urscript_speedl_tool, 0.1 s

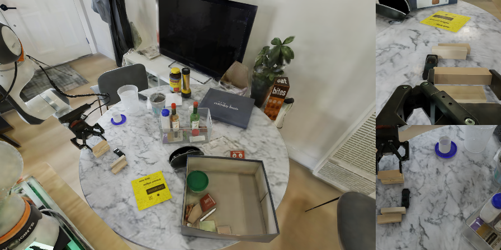R -411 679 547, 76 34 -55, -58 0 -81, 71. Camera 736, 1 70 71, 100 -1 0

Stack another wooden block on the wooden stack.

speedl(in_tool([-0.010, 0.000, 0.002, 0.00, 0.00, 0.00]), a=5)
rq_move(163)
